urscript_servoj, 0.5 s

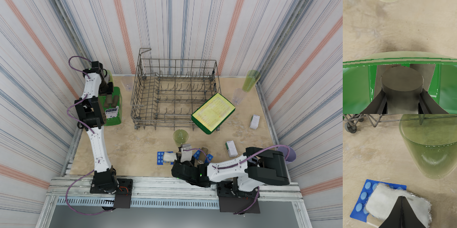R joints 85 86 28 8 44 58, 149 -12 68, 74 39 -54, 28 -92 -27, 0. L joints 12 142 132 -66 2 3, 528 418 76, 25 3 -97, 17 -99 2, 29. Camera -165 10 952, 54 1 -84, 2 -100 0
servoj([1.4787, 1.4951, 0.4890, 0.1412, 0.7734, 1.0183]) # right
rq_move(255) # right
servoj([0.2112, 2.4831, 2.3112, -1.1546, 0.0410, 0.0437]) # left
rq_move(174) # left

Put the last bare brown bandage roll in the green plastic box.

servoj([0.2082, 2.4744, 2.2685, -1.1321, 0.0337, 0.0606]) # left
rq_move(130) # left
